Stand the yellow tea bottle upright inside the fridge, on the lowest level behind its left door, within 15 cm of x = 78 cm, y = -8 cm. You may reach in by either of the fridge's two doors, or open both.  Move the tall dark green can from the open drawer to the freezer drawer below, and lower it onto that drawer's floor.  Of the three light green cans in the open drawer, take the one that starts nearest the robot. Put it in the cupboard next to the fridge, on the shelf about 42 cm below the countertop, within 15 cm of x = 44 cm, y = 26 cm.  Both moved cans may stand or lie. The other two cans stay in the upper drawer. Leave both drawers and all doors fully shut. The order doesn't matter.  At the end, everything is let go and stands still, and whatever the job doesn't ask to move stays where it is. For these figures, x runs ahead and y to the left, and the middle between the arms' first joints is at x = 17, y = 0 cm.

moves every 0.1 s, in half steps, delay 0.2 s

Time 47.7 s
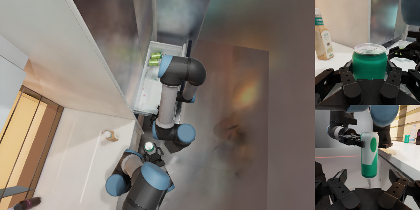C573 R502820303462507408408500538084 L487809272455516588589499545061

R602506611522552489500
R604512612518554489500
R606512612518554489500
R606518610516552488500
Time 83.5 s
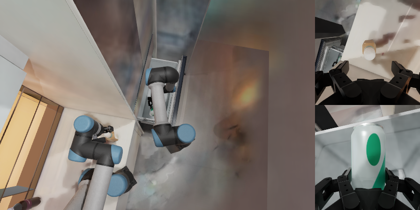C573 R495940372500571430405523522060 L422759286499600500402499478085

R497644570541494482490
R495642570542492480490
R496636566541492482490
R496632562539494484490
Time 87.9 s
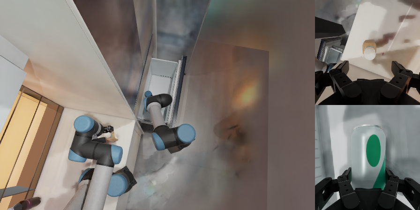C573 R494999395523594474409530529060 L422759286499600501402499478085

R498494512
R497494516
R497494518
R497494518
R497494516
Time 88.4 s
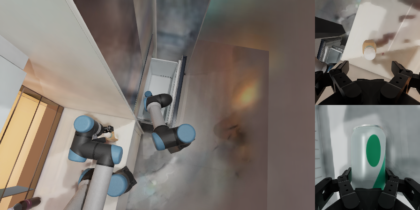C573 R494999394523594473409530529060 L422759286499600501402499478085

R498494514
R498494514
R497494516
R497494518
R497494518
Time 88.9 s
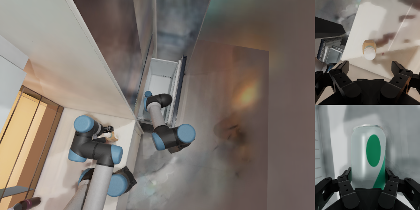C573 R494999394523594473409530528060 L422759286499600501402499478085

R497494516
R498494514
R498494514
R497494516
R497494518
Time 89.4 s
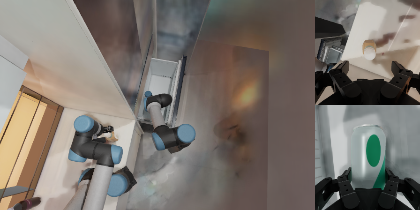C573 R494999394523594473409530529060 L422759286499600501402499478085

R497494518
R497494516
R498494514
R498494514
R497494516
R497494518
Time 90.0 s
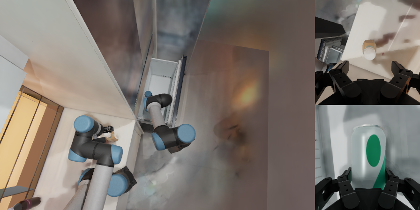C573 R494999394523594473409530529060 L422759286499600501402499478085

R497494518
R497494516
R498496514
R498498514
R497500516
R498502514
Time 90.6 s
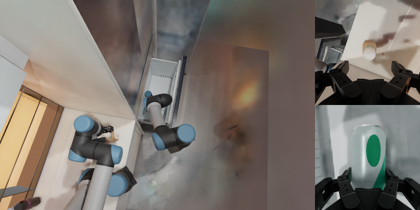C573 R494999394523594474409530529060 L422759286499600501402499478085

R498502512
R498502510
R498502510
R499504508
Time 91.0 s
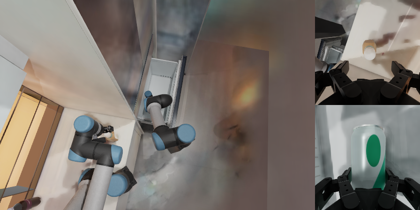C573 R494999395523594474409530529060 L422759286499600501402499478085

R499504508
R499504508
R498502510
R498502510
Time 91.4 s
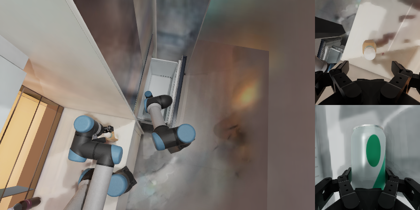C573 R494999395523594474409530529060 L422759286499600501402499478085

R499504508
R500500500
R500500500
R500496502
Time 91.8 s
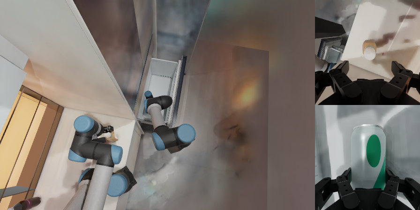C573 R494999396523594474409530529061 L422759286499600501402499478085

R498496510
R499494508
R498494510
R498494510
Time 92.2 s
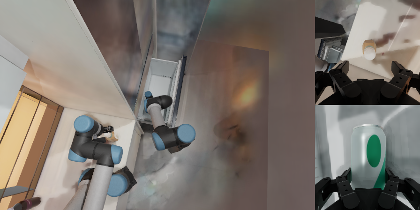C573 R494999394523594474409530529060 L422759286499600501402499478085

R498494514
R496494514
R496494514
R498494514
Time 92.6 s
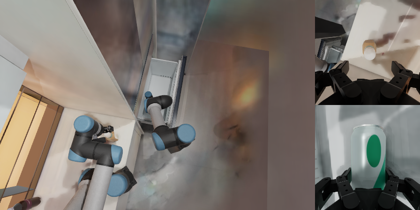C573 R494999394523594474409530529060 L422759286499600501402499478085

R498494514
R497494516
R497494516500500500525
R497494516500500500525
R498496512502500500525
R498496510504500501519
R498496512502500500507
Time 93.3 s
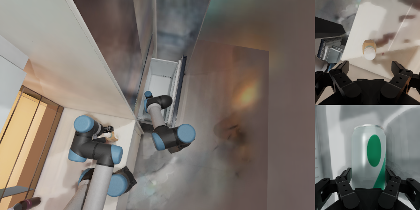C573 R494999394523593473409531528071 L422759286499600501402499478085

R498494514
R498496514
R498496510
R498496512
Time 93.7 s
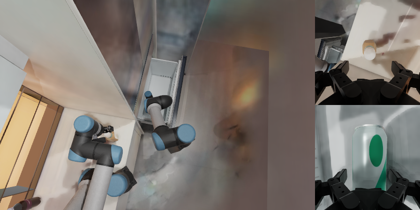C573 R494999394523593473409531528084 L422759286499600501402499478085

R498496510
R498496514
R498496512
R498496512
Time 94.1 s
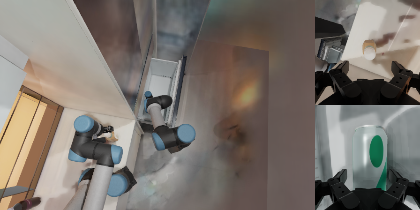C573 R494999394523593473409531528084 L422759286499600501402499478085

R498496510
R496460515
R493424519
R497384516498510502500
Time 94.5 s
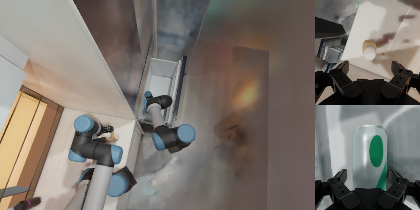C573 R494999394523593473409531528084 L422759286499600501402499478085

R503370517494518501500
R513362510490526500500
R517364509488528500500
R523362506489536506500
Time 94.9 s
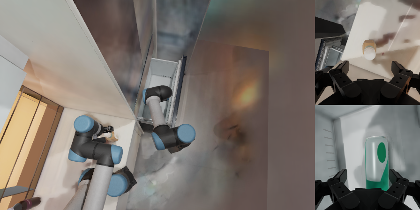C573 R495987394521592467411532533084 L422759286499600501402499478085

R527358506489542508500
R536352506492550515500
R541348509491554519500
R550344506494560525500
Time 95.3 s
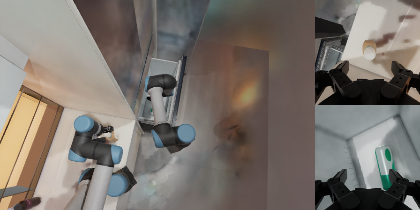C573 R499962392509589456420533550084 L422759286499600501402499478085

R551346508494562525500
R558348507494564527500
R561350510493564529500
R575356512495562532500
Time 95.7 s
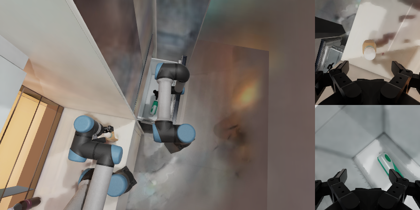C573 R508935391478585452439526575084 L422759286499600501402499478085

R583360513497560534500
R603378512505556535500
R616392510510554536500
R636432510519546531500
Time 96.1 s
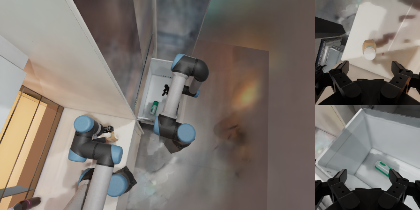C573 R521909391444575464467520592084 L422759286499600501402499478085

R646460509524542528500
R647516505523538520500
R637550502518536517500
R618594499509532509500
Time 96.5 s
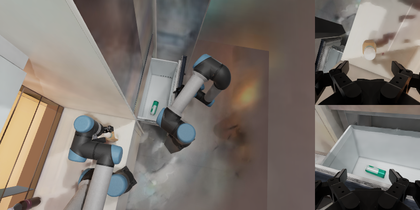C573 R544898391423563491493505600084 L422759286499600501402499478085

R606610499505532507500
R542602505501526504500
R488580514501520504500
R463540514500508502500
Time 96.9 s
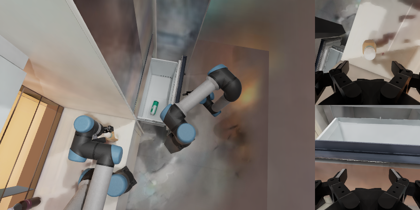C573 R564913391419558511513500599084 L422759286499600501402499478085

R480518511
R491502507
R491502507
R491500507
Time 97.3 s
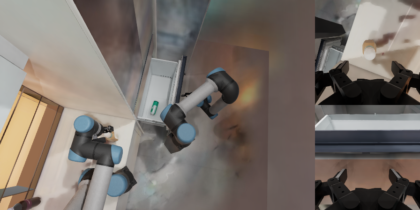C573 R560921392419556516519500598084 L422759286499600501402499478085

R489500506
R481500507
R474500508
R456500511
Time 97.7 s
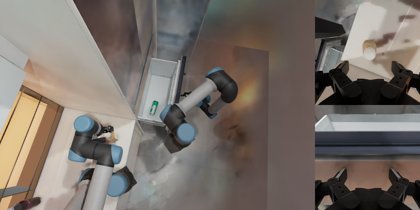C573 R557921393419556516519500598084 L422759286499600501402499478085

R443500513
R420500518
R408500520
R391500523
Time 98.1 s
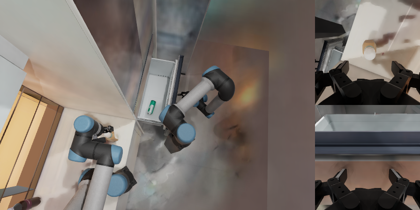C573 R549921395419557516519500598084 L422759286499600501402499478085

R385500524
R380500525
R380500525
R380500525
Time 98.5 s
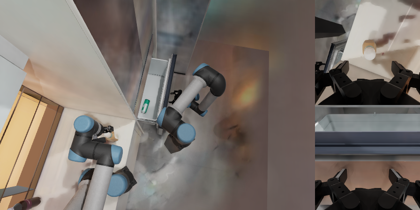C573 R530921399419557516519500598084 L422759286499600501402499478085

R380500525
R382500526
R382500526
R382500526
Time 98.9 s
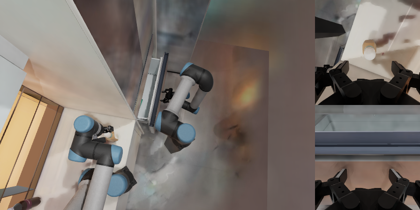C573 R508921403419557516519500598084 L422759286499600501402499478085

R383500524
R395500522
R406500519
R426500519
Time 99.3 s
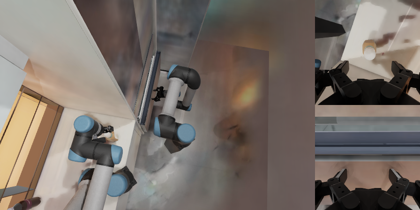C573 R486921407419557516519500598084 L422759286499600501402499478085

R439500517
R462500512
R474500508
R489500504
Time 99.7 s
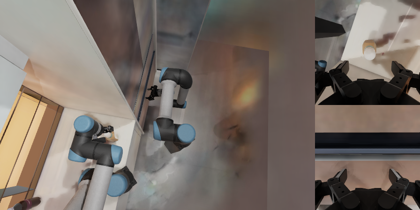C573 R473921410419557516519501598084 L422759286499600501402499478085

R495500505
hold
R501498504
R501498504
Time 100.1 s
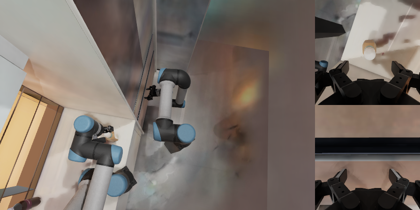C573 R470921410419557516519500598084 L422759286499600501402499478085

R501498504
R501498506
R501498506
R501500504
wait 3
R498500502
R495500503
R496500501
R496500501
R496500499
R494500499
R494500499
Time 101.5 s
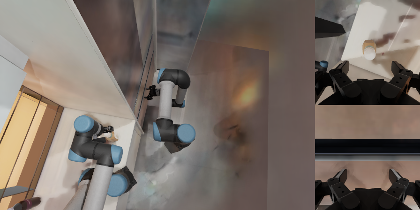C573 R470921411419557516519500598084 L422759286499600501402499478085

R494500501
R494500499
R500500500
hold
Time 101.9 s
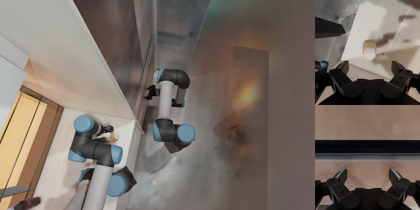C573 R469921411419557516519500598085 L422759286499600501402499478085

hold
hold
hold
R535492499510498500500 L501542504500496498494
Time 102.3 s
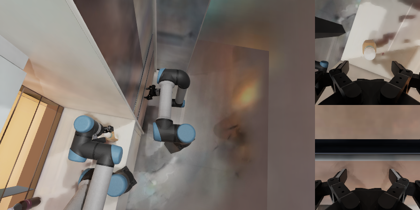C573 R470921411419557516519500598084 L422759286499600501402499478085

R569484497520498499500 L501582506500492498494
R574452520553492496500 L501602506498492500490
R552426545580488495500 L500592502
R528406563599486491500 L498582500500500500494
R523408560597488489500 L498578498
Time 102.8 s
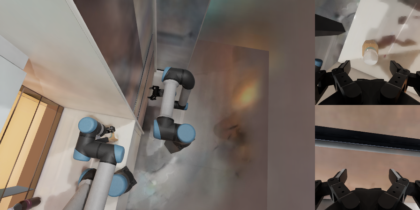C573 R479916412419553525516479597084 L422772287500600500403500475077

R515406557596488483500 L498548500500500500460
R514406555596490481500 L500522500498498500460
R512402555597492477500 L500502500498498500460
R512404553595494477500 L500502498500500500460
